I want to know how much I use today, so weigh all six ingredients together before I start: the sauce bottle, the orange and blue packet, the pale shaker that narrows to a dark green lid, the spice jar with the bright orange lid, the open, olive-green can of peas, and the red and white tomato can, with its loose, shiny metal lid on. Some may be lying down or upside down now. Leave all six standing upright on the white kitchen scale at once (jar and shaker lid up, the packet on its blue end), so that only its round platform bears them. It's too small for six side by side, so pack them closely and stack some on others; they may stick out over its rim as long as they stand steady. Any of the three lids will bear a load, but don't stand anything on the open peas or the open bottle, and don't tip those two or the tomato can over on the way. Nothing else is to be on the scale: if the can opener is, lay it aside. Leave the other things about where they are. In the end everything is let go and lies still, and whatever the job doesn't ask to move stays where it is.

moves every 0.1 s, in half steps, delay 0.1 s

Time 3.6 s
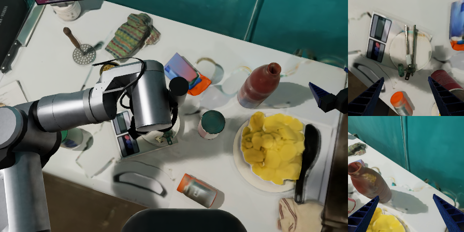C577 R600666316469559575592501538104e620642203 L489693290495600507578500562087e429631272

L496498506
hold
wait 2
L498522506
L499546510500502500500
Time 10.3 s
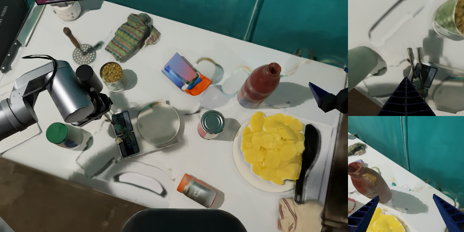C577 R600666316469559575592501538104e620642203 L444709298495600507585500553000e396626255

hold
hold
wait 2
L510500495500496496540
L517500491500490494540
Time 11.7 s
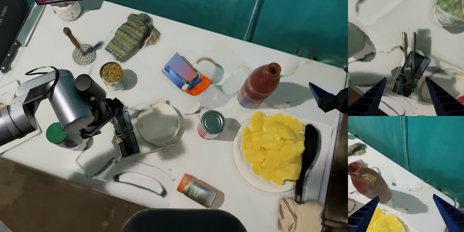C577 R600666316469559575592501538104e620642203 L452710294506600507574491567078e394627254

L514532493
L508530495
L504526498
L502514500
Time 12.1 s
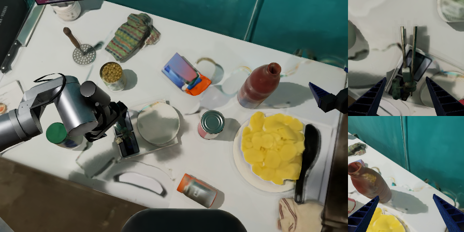C577 R600666316469559575592501538104e620642203 L455716293508599507572489568078e395630254

L500512500
L502514502
L502516500
L502516500
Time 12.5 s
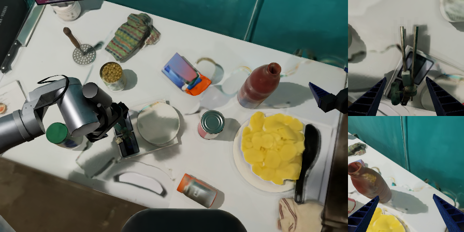C577 R600666316469559575592501538104e620642203 L455718293508599507572489568078e396632254

L500516500
L500512500
L500506500
hold
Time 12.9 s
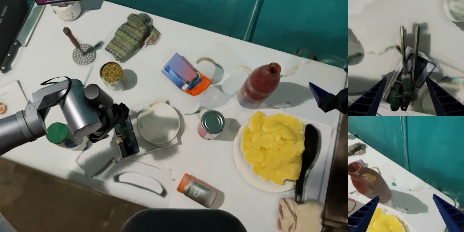C577 R600666316469559575592501538104e620642203 L455720293508599507572489569078e396633254

hold
hold
L500500500500498498460
L500500500500498498460
L498500500500500500460
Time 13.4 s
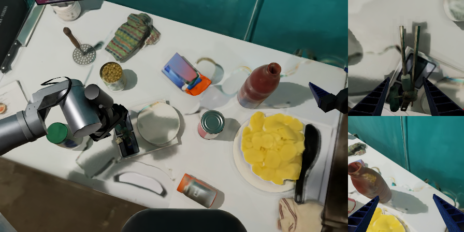C577 R600666316469559575592501538104e620642203 L455721293508599507572489569058e396633254

L500498500500500500460
L500498500500500500460
L500498500500500500460
L500468500
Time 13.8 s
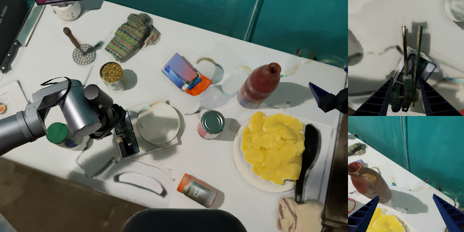C577 R600666316469559575592501538104e620642203 L455721293508599507572489569052e396633254

L500436500
L503414508
L502414506
L500448504
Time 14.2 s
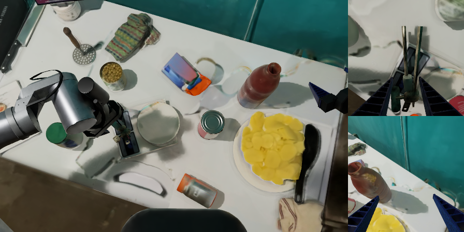C577 R600666316469559575592501538104e620642203 L455709292508599506572490569052e395628254

L500480504
hold
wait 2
L475504518500504504490
L452512535501510508490
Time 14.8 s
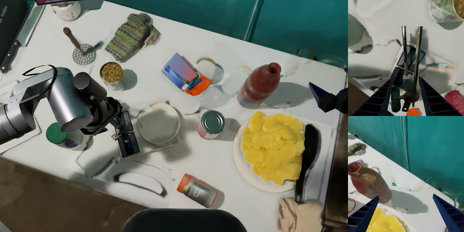C577 R600666316469559575592501538104e620642203 L455705293508599507572489568052e394625254

L464512527500506506490
L464512527500506504490
L452516535500510506490
L443520540499508508490
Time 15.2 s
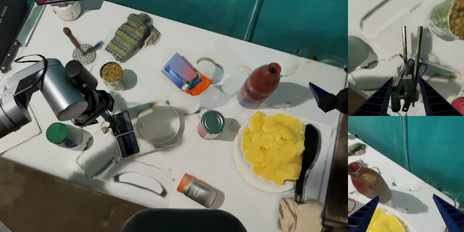C577 R600666316469559575592501538104e620642203 L445707301504600507578492562052e395626254

L445522540499510508490
L443522542501510508490
L441520542501510508490
L464512525500506504490
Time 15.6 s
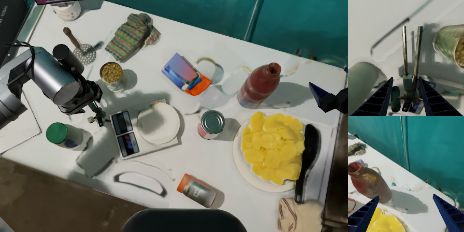C577 R600666316469559575592501538104e620642203 L435711309499600507583496555052e396627255

L465524517500504504490
L459534515500508506490
L457534513498506506490
L482532501
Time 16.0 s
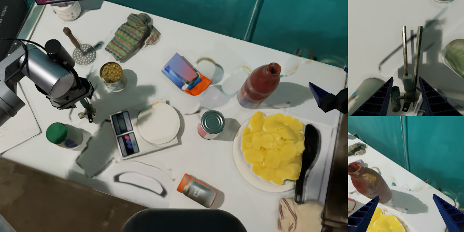C577 R600666316469559575592501538104e620642203 L426716313496600507586500550052e396630255

L495532492
L501530486e495522492
L501522488e495520492
L503518490
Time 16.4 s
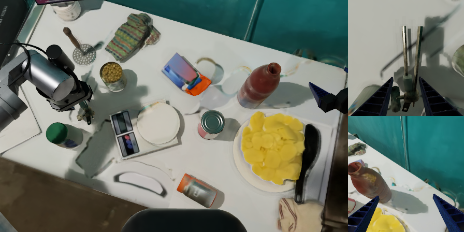C577 R600666316469559575592501538104e620642203 L425722311495600507586500551052e396633255

L502510496
L502510500
L502514500
L502518498
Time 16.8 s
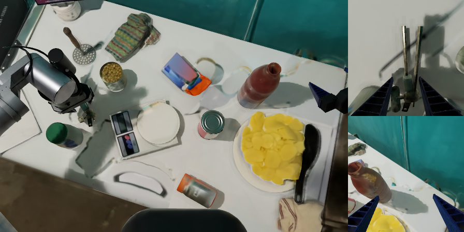C577 R600666316469559575592501538104e620642203 L425724311496600507586500550052e396634254

L500518498
L500510500
L500504500
hold
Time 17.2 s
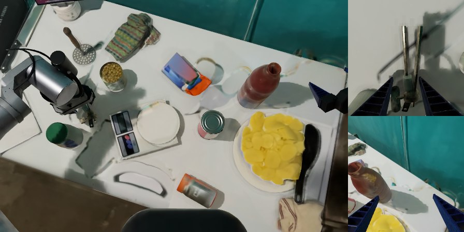C577 R600666316469559575592501538104e620642203 L425726311495600507586500551052e396635254

hold
hold
L500502500500502500522
L500502500500502500522
L500502500500500500518
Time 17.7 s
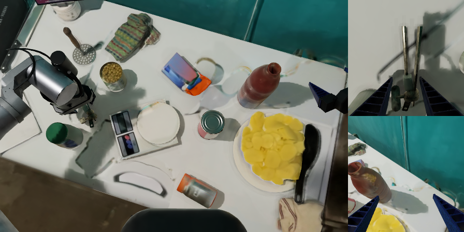C577 R600666316469559575592501538104e620642203 L425726311496600507587500550062e396635254

hold
hold
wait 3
R473506488496494498500 L500472498
R446512474494486494500 L502442498
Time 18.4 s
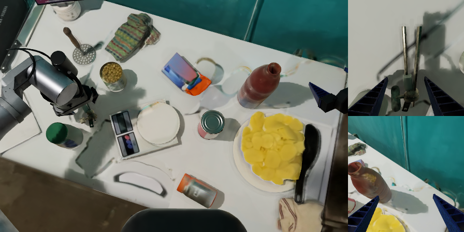C577 R599667316468559574592501539104e620642203 L425726310495600507587501550072e396635254

R450512475496486494500 L502444504
R452514475494488494500 L499446510506506500500
R442516472492486495500 L493438511506510500500
R434516469491482493500 L493426517508512499500
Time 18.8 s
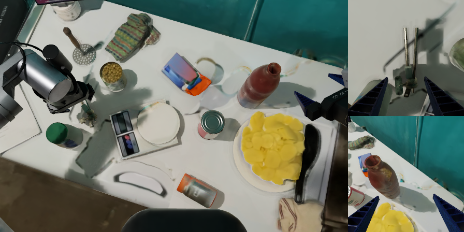C577 R589669311464563569588499547104e620641203 L424715311496600509588500548072e394630253

R460512479494488494500 L499454510506508500500
R458510479496488496500 L493468515508510501500
R444512474494486494500 L487468521510518501500
R431516467491482493500 L482458529514520501500
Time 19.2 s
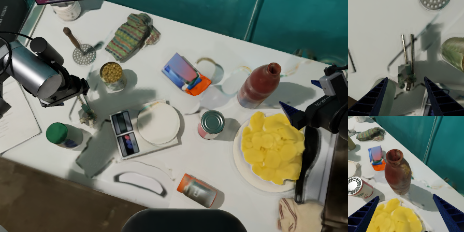C577 R579672306460567562583498555104e621639203 L423706313496599514591498541072e392626251

R459510481496488494500 L491472519510512499500
R459512481496490496500 L491474519510512499500
R446518474494486494500 L488468525512518501500
R436522468493482492500 L482462527512518501500
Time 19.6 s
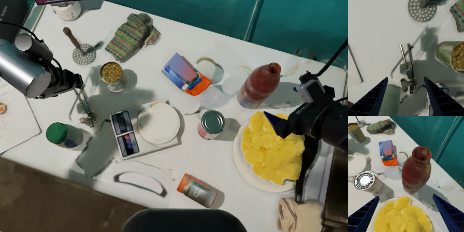C577 R569674301457572555578498563104e621636206 L420700318498598522595495529072e390623249

R461514481496488496500 L491476517508512499500
R461518481496490496500 L489474519510510499500
R450526475494488494500 L488468523512516499500
R438532468492482495500 L484464527512520499500e489498487
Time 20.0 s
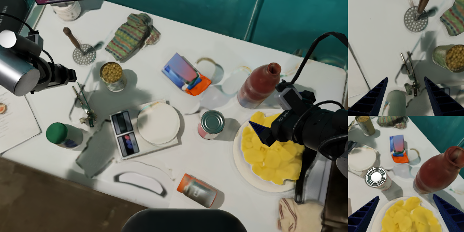C577 R558679295455576547571498570104e622633210 L417694323501595530598494516072e388621247

R463520483496490496500 L489478517508512499500e493504492
R467524484498490496500 L487478515508510499500
R454536479496488494500 L483470521510516501500
R446544472492486495500 L482462527514518501500
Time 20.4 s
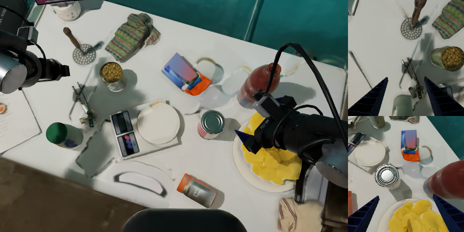C577 R550684292454578542566499575104e621632214 L415690327504593535600493506072e387621245

R448544474494484494500 L478456534516522501500
R450548473494486496500 L475452538518526501500
R467530482496492498500 L482468523512514499500
R485510493 L482468523512516499500
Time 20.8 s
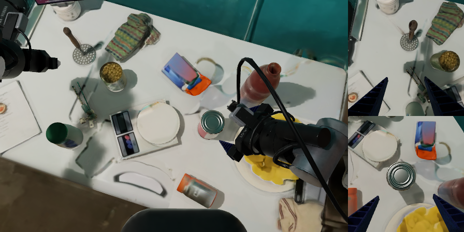C577 R541694287453582534559500581104e619636221 L411681333510589544599494489072e386619243

L480458531516526501500
L478464526512514499500
L483472519508510499500
L485472521510516499500
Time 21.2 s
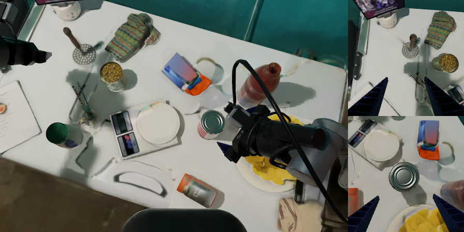C577 R540694287453582533559500581104e619638222 L408675338516585550597496475072e385618242

L488470523512516499500
L489476519508510499500
L493482513506508500500
L495482510506508500500
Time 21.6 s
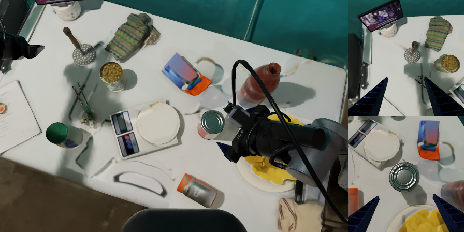C577 R540694287453582533558500581104e619638222 L405670342521582553594498465072e386618242

L495482510506506500500
L497486510504506500500
L499486510504506498500
L499486508504506498500
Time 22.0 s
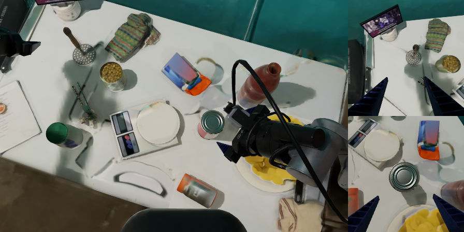C577 R540694287453582533558500581104e619638222 L404668344524580555592500460072e386619243

L497486508504506500500
L500490504
L502492502
L502494500
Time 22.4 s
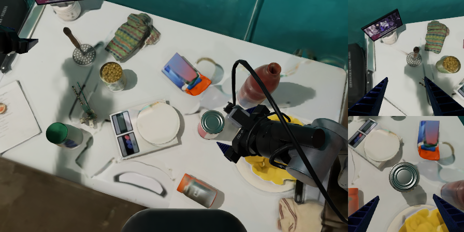C577 R540694287453582533558500581104e618638222 L403667345525579556591500458072e386619244

L502494500
L502496500
L502496500
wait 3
R486524507
R471548516
R479536510
R483532511
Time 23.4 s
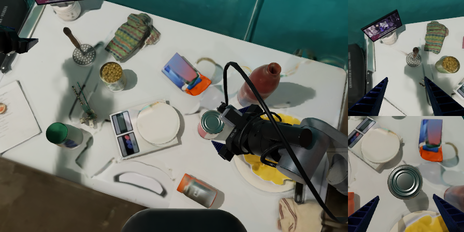C577 R536700288453582533558500581104e616644225 L403666345526579556591500458072e387619244

R483536515
R481538511
R487528511
R489524509
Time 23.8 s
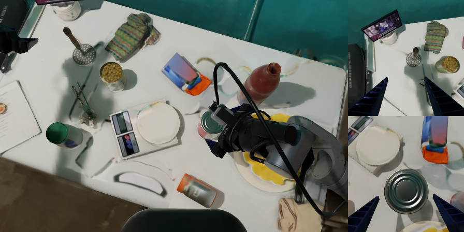C577 R532707291453582533558500581104e613650228 L403666345526579556591500458072e387619244

R491520509
R494516506
R496514506
R496514506
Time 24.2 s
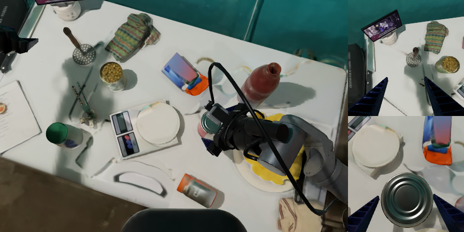C577 R530710292453582533558500581104e611653229 L403666345526579556591500458072e387619244

R494512506
R494512506
R496510506
R500506504
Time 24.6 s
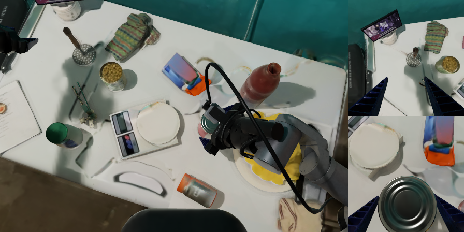C577 R529712293453582533558500581104e609655230 L403666345526579556591500458072e387619244

hold
hold
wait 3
R500500500500502500460
R500500500500502500460
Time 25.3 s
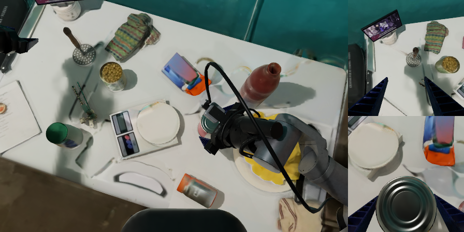C577 R529712294454582534559500581097e609655230 L403666345526579556591500458072e387619244

R500500498500500500460
R500500498500500500460
R500500498500500500460
R500500498500500500460
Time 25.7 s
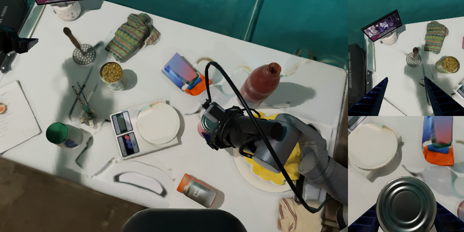C577 R529712294454582534559500581075e609655230 L403666345526579556591500458072e387619244

R500470498
R500438498
R496412506
R497410508
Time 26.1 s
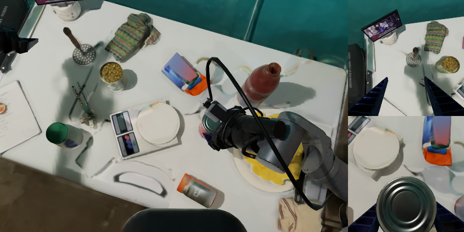C577 R529704293454583533560501580075e610652232 L403666345526579556591500458072e387619244

R498444506
R498476506
R500496502
R498496502
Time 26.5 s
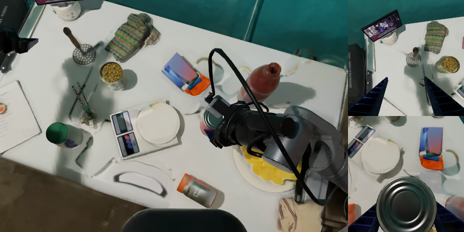C577 R529697294454582534559500581075e610649235 L403666345526579556591500458072e387619244

R498496502
R498496502
R498496502
R498496502
R498496502
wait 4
R470496498
R441494494500504500490
R449494492
R453496493500500500490
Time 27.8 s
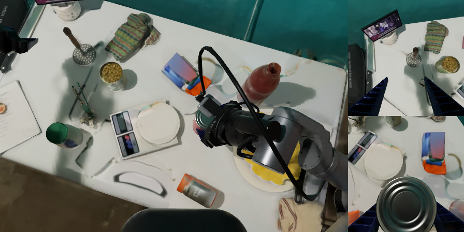C577 R522696293454582535561501579075e606651240 L403666345526579556591500458072e387619244

R442498496500504498490
R423494491500502500490
R455496493
R458498495500502500490
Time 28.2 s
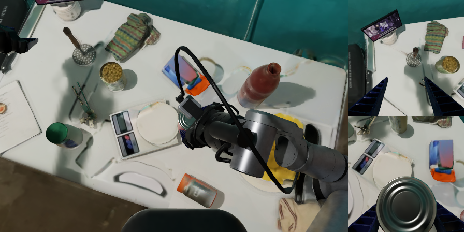C577 R510694292455582535562501578075e595655250 L403666345526579556591500458072e387619244

R444498496
R425494491500502500490
R456498497
R454498495500502498490
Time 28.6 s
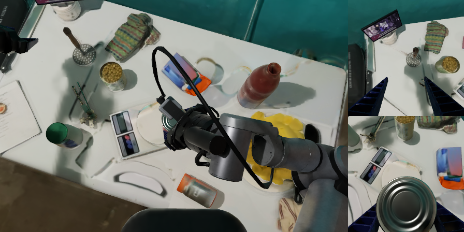C577 R499694291456582537564501576075e585657256 L403666345526579556591500458072e387619244

R442498496500506498490e444488536
R425494491502504500490e435482541
R458498499
R456498497500502498490
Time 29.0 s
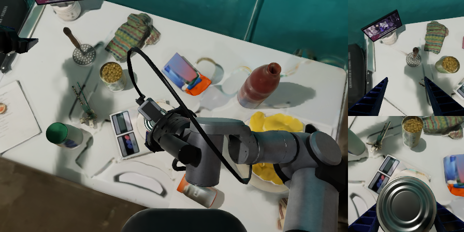C577 R488693290457582538567500574075e574655262 L403666345526579556591500458072e387619244

R442498498
R427494493500504500490e432476527
R458498499e461470521
R462512503502502500490
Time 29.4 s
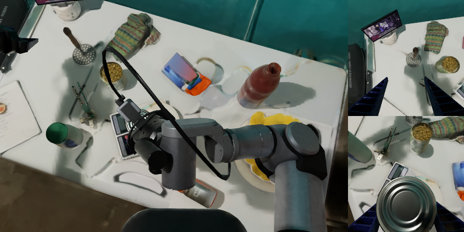C577 R475691289458582539569501572075e562653267 L403666345526579556591500458072e387619244

R458524505500504500490
R466520500
R497520508e500492504
R517526511e520494501
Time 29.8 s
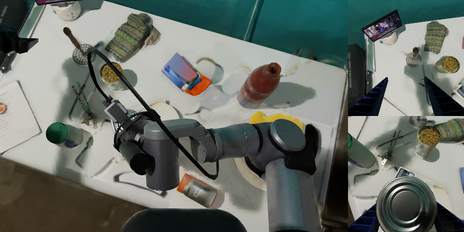C577 R469695290458582540570501571075e557652267 L403666345526579556591500458072e387619244

R523526510
R516522505
R512518503
R510512503
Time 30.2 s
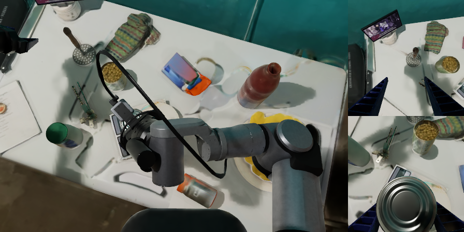C577 R472699292459582540570501571075e561652267 L403666345526579556591500458072e387619244

R506512502
R506514502
R508516501
R508516503
